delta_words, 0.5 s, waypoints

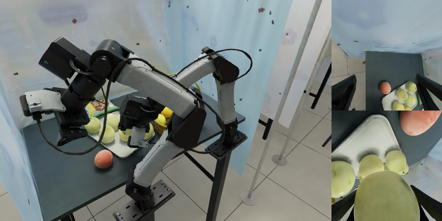R -158 586 709, -56 71 43, -83 -42 -37, 72. L -283 355 437, -67 75 -1, -49 -43 76, 97. Camera 719, 0 58 82, 100 1 0

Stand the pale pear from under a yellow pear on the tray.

R left 34 down 56 near 6 tipaway 7 ccw 11 tipright 7 close 10 L right 0 tipaway 0 close 1
